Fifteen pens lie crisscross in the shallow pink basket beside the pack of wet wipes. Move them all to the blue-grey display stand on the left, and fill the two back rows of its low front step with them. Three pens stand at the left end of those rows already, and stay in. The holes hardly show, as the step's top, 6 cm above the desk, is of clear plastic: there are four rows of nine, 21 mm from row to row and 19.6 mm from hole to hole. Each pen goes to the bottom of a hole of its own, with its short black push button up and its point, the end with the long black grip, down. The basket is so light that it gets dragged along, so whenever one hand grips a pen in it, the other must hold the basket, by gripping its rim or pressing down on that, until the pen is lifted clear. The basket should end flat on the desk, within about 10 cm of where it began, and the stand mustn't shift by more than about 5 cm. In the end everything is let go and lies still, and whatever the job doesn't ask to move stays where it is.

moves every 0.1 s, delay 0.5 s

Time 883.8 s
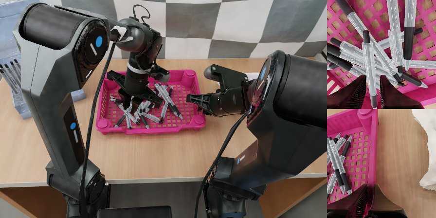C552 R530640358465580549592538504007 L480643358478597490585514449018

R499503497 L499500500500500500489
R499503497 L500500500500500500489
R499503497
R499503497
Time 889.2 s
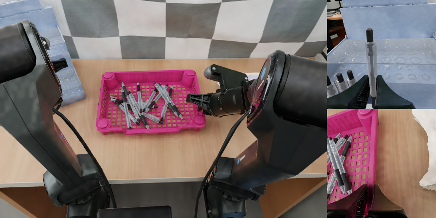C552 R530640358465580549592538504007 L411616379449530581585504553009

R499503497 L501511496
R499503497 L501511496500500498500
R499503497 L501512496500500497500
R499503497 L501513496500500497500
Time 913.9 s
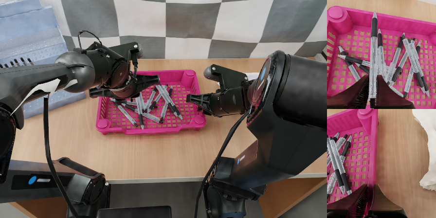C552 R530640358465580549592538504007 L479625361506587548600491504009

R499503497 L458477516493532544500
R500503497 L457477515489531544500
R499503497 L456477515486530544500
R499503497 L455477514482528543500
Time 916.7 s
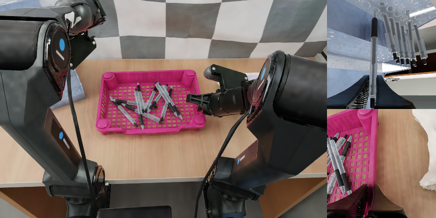C552 R530640358465580549592538504007 L421604382424557531460497408009

R499503497 L500502502499515505500
R499503497 L500503500499513504500
R499503497 L500503499499507502500
R499503497 L499505497
R500503497 L499508496
R500503497 L499511495
R499503497 L499511496
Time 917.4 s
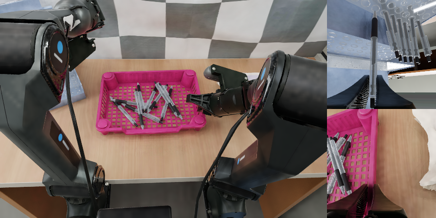C552 R530640358465580549592538504007 L421604383426555540450496413009

R499503497 L499512496
R499503497 L499513496
R499503497 L499514496500499498500
R499503497 L499515496
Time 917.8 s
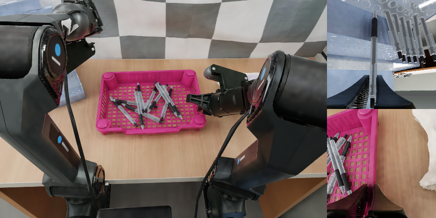C552 R530640358465580549592538504007 L421605383427554541448494415009

R499503497 L498516497
R500503497 L498516496
R499503497 L498516496499499498500
R499503497 L499515496
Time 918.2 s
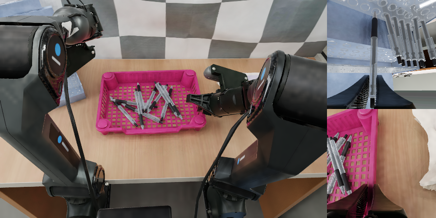C552 R530640358465580549592538504007 L421607383427554541448495415009

R499503497 L499513497
R499503497 L499513496500499498500
R500503497 L499514496
R499503497 L498515496500499497500
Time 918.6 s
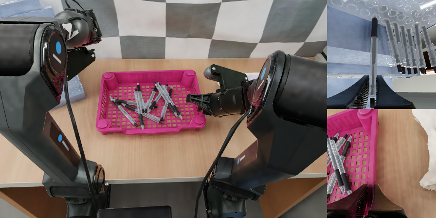C552 R530640358465580549592538504007 L420610383428555542448496415009

R499503497 L498515496
R499503497 L498515496500499497500
R499503497 L499516496
R499503497 L498516496500499497500
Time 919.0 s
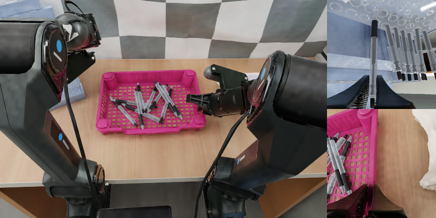C552 R530640358465580549592538504007 L420613382428556542448498415009

R500503497 L498516496
R499503497 L499513496
R499503497 L500510496
R499503497 L500508496
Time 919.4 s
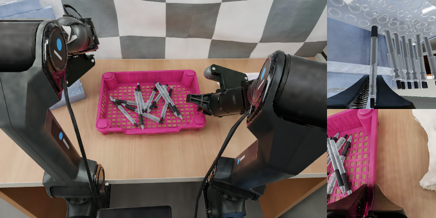C552 R530640358465580549592538504007 L419615382430557543448500414009

R499503497 L500507496
R499503497 L500507496
R499503497 L500506497
R499503497 L500504498
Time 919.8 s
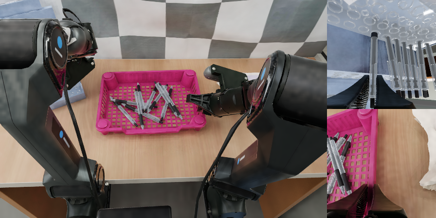C552 R530640358465580549592538504007 L419618382430557543448501415009

R500503497 L499502498
R499503497 L499502498
R499503497 L500501498
R499503497
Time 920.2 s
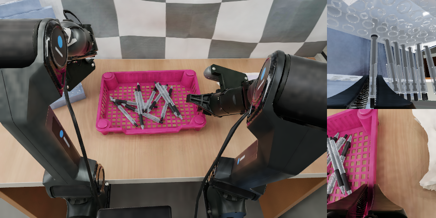C552 R530640358465580549592538504007 L419619382430558542449501414009

R499503497
R499503497
R499503497
R499503497 L499501499500500500505
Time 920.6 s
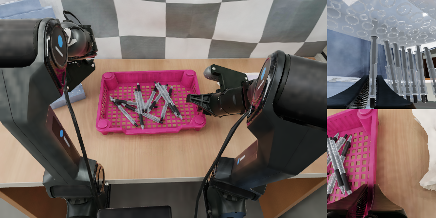C552 R530640358465580549592538504007 L419619382431558542449501414009

R499503497 L499501499500500500505
R500503497
R500503497 L500497502
R499503497 L500497503
R499503497 L500497503
R499503497 L510494498
R499503497 L519490493502500499500
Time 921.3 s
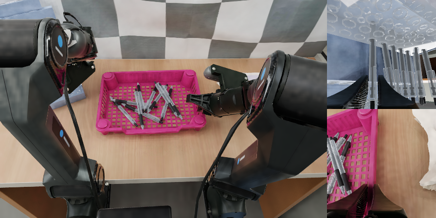C552 R530640358465580549592538504007 L419620380430559541449500414013

R500503497 L525494484506490491514
R499503497 L526500476510479483514
R499503497 L523511473513468475536
R499503497 L521516476515462470530
R500503497 L524517480516458469519
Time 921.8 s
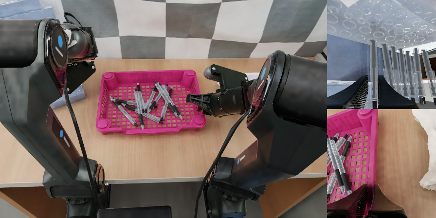C552 R530640358465580549592538504007 L421619381431558543448501414013

R500503497 L529518482515457469505
R499503497 L534518483512456469500
R499503497 L539519485510455469500
R499503497 L545516487508455469500
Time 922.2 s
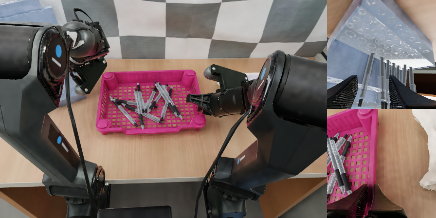C552 R530640358465580549592538504007 L429622373435569531476521405055

R500503497 L548514488507454469500
R499503497 L553510491504454469500
R499503497 L557506493502454469500
R500503497 L561501496499453469500
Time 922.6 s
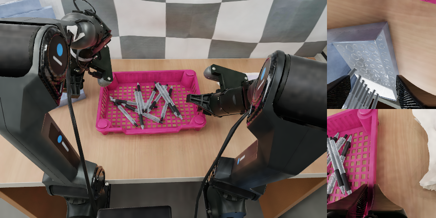C552 R530640358465580549592538504007 L438627369451586516532534412059

R499503497 L563496498497453468500
R499503497 L564490500494455469500
R499503497 L564486503492458469500
R499503497 L553485503492467475500
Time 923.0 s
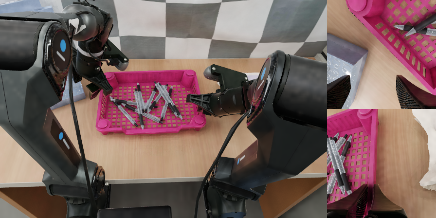C552 R530640358465580549592538504007 L454630366477597504580521443059

R499503497 L542486504493475480500
R499503497 L525490502495485488500
R500503497 L513495501497492494500
R499503497 L506497501498497497500
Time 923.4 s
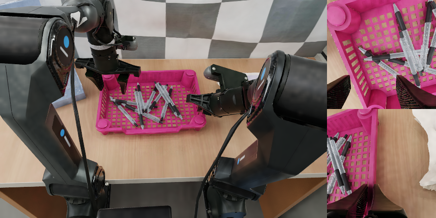C552 R530640358465580549592538504007 L473628367511599497599489490059

R499503497 L504498501
R500503497 L504498501
R499503497 L504498500
R499503497 L503498500
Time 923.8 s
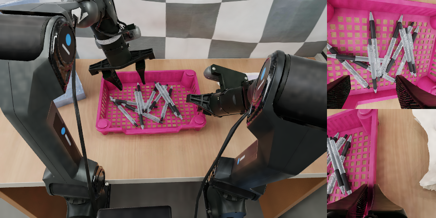C552 R530640358465580549592538504007 L482625367527596496596474513059

R499503497
R500503497
R499503497
R499503497
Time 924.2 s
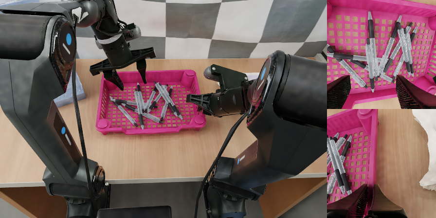C552 R530640358465580549592538504007 L483625368528596496595473513059

R499503497 L498510505498501500462
R500503497 L497519510495501500462
R499503497 L498530512494502500477
R499503497 L499536513495502500500
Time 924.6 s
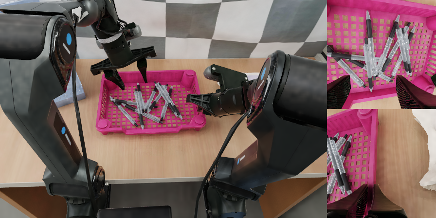C552 R530640358465580549592538504007 L483625368529596495595472513059

R500503497 L502535509498502500500
R499503497 L503533508
R499503497 L502526506
R499503497 L502522502
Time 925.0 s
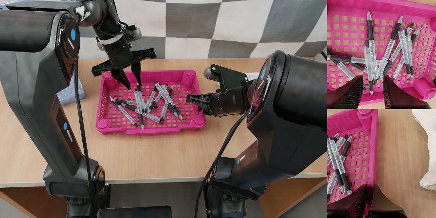C552 R530640358465580549592538504007 L483630369529595489595473515022

R499503497 L501514500
R500503497 L501508500
R499503497 L501504499
R499503497 L501503499
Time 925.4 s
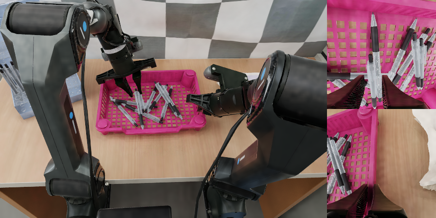C552 R530640358465580549592538504007 L483641371529595486595473516022

R499503497 L501503499
R499503497 L501503499
R499503497 L501502499
R499503497
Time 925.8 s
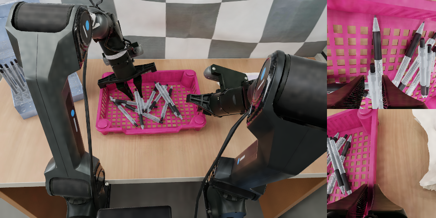C552 R530640358465580549592538504007 L483643372529595486595473516022

R500503497
R500503497
R499503497
R499503497 L500500500500500500484
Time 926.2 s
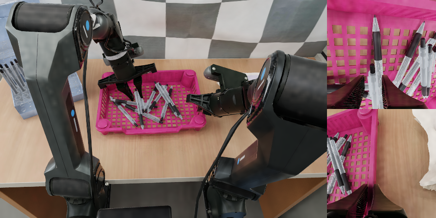C552 R530640358465580549592538504007 L484644372529595487595473515022

R499503497 L500500500500500500484
R499503497 L499500500500500500495
R500503497
R500503497
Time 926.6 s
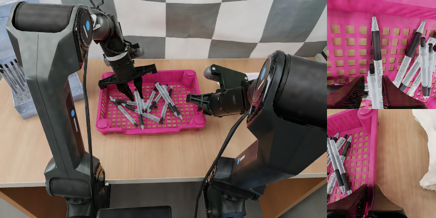C552 R530640358465580549592538504007 L484644371529595487595473514022

R499503497
R499503497 L499489501
R499503497 L499478502
R499503497 L498466504502499501500
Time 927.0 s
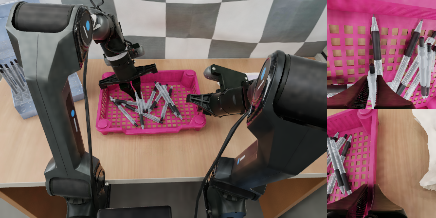C552 R530640358465580549592538504007 L484644372529595487595473514009

R499503497 L499456503504499501500
R500503497 L491448510516496501500
R499503497 L483443516527494501500
R499503497 L470439526539491503500
R499503497 L459437533548488505500
R499503497 L449436532552487509500
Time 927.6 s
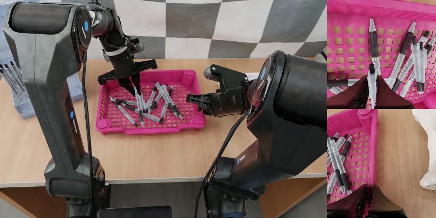C552 R530640358465580549592538504007 L484637373529595489595473514009

R499503497 L443434528553486512500
R500503497 L434439521551484517500
R499503497 L427444515549482520500
R499503497 L419463506543480526500
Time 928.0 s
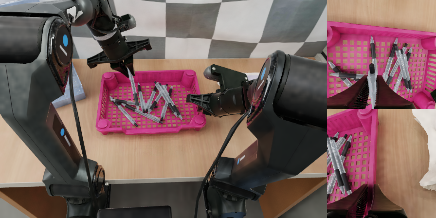C552 R530640358465580549592538504007 L477618378526593525595470511009

R499503497 L413479498537478530500
R499503497 L424496497526481526500
R500503497 L437504498518486521500
R499503497 L458506505511493512500
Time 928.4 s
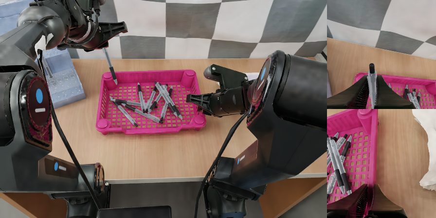C552 R530640358465580549592538504007 L457601385504567574597479513009

R499503497 L474506509507498505500
R499503497 L488501509505500501500
R500503497 L495497506504500500500
R499503497 L498495503503500500500
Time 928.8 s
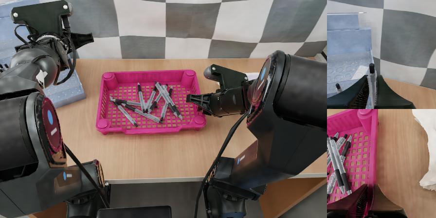C552 R530640358465580549592538504007 L431600384471538588595501531009

R499503497 L498495502
R500503497 L499496502
R500503497 L499495502
R499503497 L499496502
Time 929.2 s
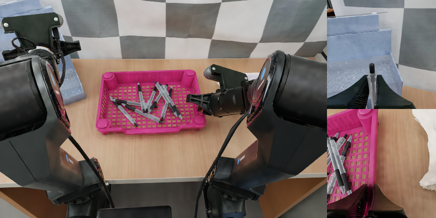C552 R530640358465580549592538504007 L425603385468533589594505533009

R499503497 L499497501
R500503497 L499498501
R500503497 L499498501
R499503497 L500498501
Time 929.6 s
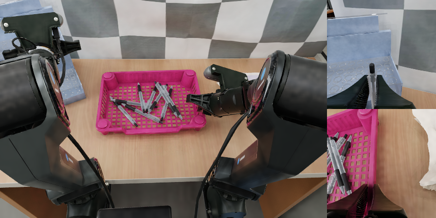C552 R530640358465580549592538504007 L425602386468532589594504533009

R499503497
R499503497
R499503497
R499503497 L500500500500499501500
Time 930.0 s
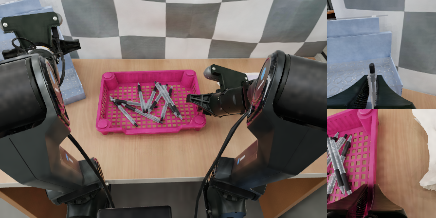C552 R530640358465580549592538504007 L425602386468531589594504533009

R499503497 L500502500500499502500
R499503497 L500505500
R499503497 L501508499
R500503497 L502511498
R500503497 L502514497
R499503497 L502515497
R499503497 L501514497500499498500
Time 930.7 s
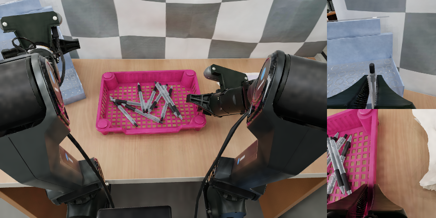C552 R530640358465580549592538504007 L424602386466530589594506534009

R500503497 L500514496
R499503497 L500514496
R499503497 L499514496
R499503497 L499514496500500497500
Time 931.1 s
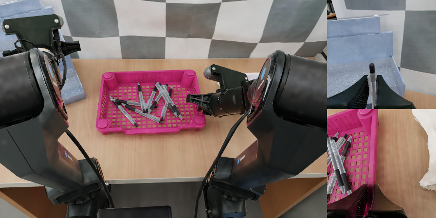C552 R530640358465580549592538504007 L424604386466529589594506534009

R499503497 L499513496500500497500
R499503497 L500513496
R500503497 L501511497
R499503497 L501511497500500498500
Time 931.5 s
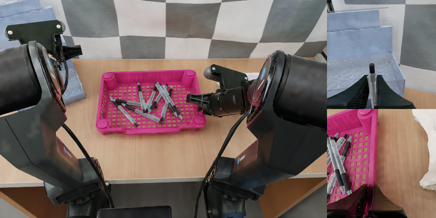C552 R530640358465580549592538504007 L424607386466529590594505534009

R499503497 L501512497500500497500
R499503497 L500513496500500497500
R499503497 L500513496500500497500
R499503497 L500513496500500497500
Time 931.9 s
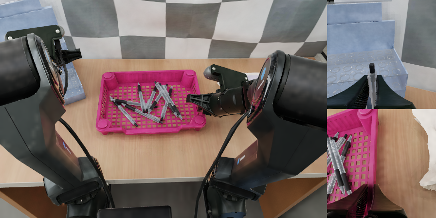C552 R530640358465580549592538504007 L423610386466529590594503534009

R500503497 L500513496500500497500
R500503497 L500513496500500497500
R499503497 L501513496501500497500
R499503497 L501511497
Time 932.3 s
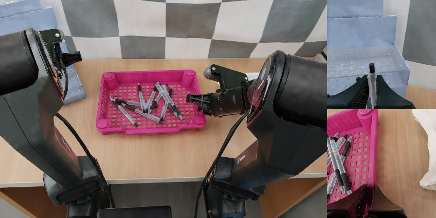C552 R530640358465580549592538504007 L423612385467529590594501534009

R500503497 L502508497
R499503497 L502505497
R499503497 L502504497
R499503497 L502504497
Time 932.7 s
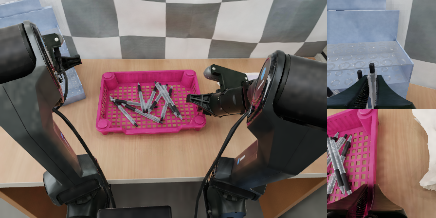C552 R530640358465580549592538504007 L422615385467528590594499534009

R500503497 L502504497
R499503497 L502504497
R499503497 L501503498
R499503497 L501502499
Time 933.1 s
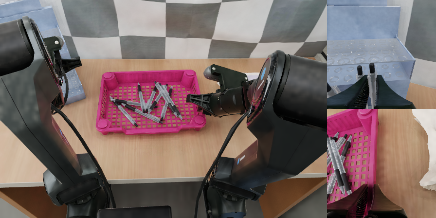C552 R530640358465580549592538504007 L422616385467528590594498534009

R499503497
R500503497
R499503497 L500501499499500499505
R499503497 L500501499499500499505
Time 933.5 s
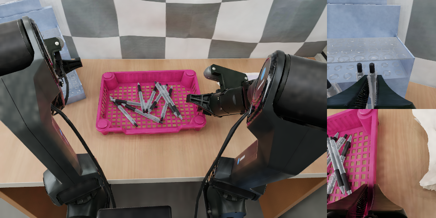C552 R530640358465580549592538504007 L423617385468528590594497535009

R499503497
R499503497
R500503497
R499503497
R499503497 L503495491
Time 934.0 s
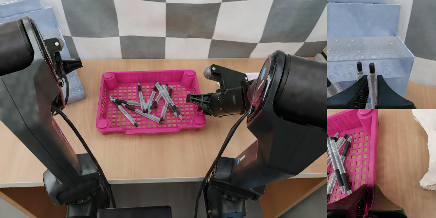C552 R530640358465580549592538504007 L423617385468528590594497534013

R499503497 L507491483
R499503497 L530493487496506495512
R500503497 L550497496492512490512
R499503497 L570504506485517485534
